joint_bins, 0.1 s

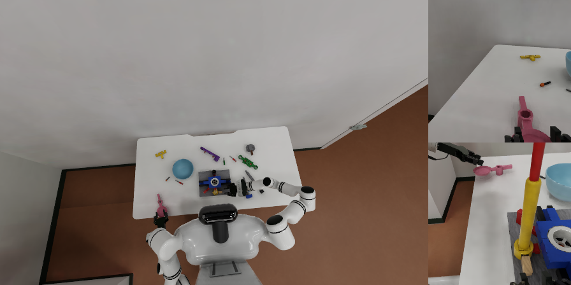R joints 28 76 23 87 -52 28 -95, 222 -74 88, 1 71 -70, 100 -1 0, 22. L joints 66 -122 96 73 -147 -46 141, 122 371 70, 84 21 -50, 24 -97 0, 42. Camera 74 11 1396, 36 -2 -93, -10 -100 -1

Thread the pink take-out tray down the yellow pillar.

128 128 128 128 128 128 128 95 122 127 127 127 128 132 128 190
